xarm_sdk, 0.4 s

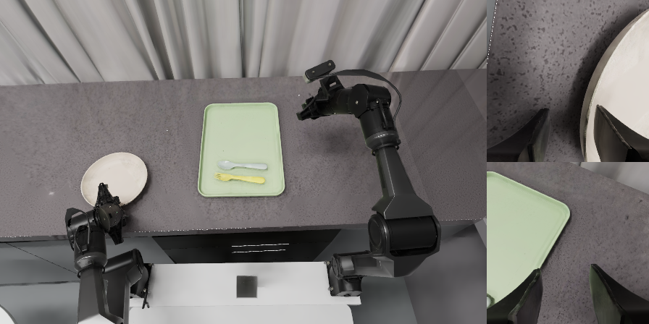R 376 -204 221, 65 29 -71, 48 -87 8, 36. L 160 342 22, 51 16 -84, 80 26 54, 35. Camera -176 -26 798, 54 1 -84, 0 -100 -1
right.set_servo_cartesian([376.4, -204.0, 221.5, 173.5, -44.7, 33.5])
right.set_gripper_position(307)
left.set_servo_cartesian([160.2, 342.0, 22.3, 147.4, 0.2, 107.7])
left.set_gripper_position(296)

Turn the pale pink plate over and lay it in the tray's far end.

right.set_servo_cartesian([376.2, -203.8, 221.4, 173.4, -44.7, 33.6])
right.set_gripper_position(311)
left.set_servo_cartesian([167.0, 345.3, 18.5, 148.0, 0.1, 107.7])
left.set_gripper_position(215)
